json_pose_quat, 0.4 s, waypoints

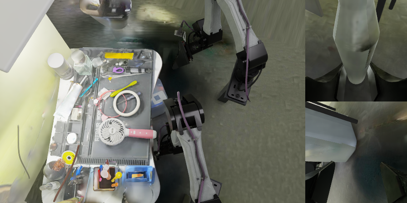R 273 -293 -179, 72 63 -28, 13 -53 -83, 82. L 265 152 -200, 82 54 -19, 56 -83 2, 36. Camera 189 193 814, 11 -27 -96, -93 -37 0
{"right": {"position": [0.273, -0.293, -0.179], "rotation": [0.463, -0.790, 0.137, -0.379], "gripper": 0.082}, "left": {"position": [0.265, 0.152, -0.200], "rotation": [0.179, -0.737, -0.231, -0.609], "gripper": 0.036}}

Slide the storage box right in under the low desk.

{"right": {"position": [0.286, -0.308, -0.165], "rotation": [0.442, -0.788, 0.109, -0.415], "gripper": 0.083}, "left": {"position": [0.263, 0.157, -0.214], "rotation": [0.184, -0.740, -0.229, -0.605], "gripper": 0.024}}
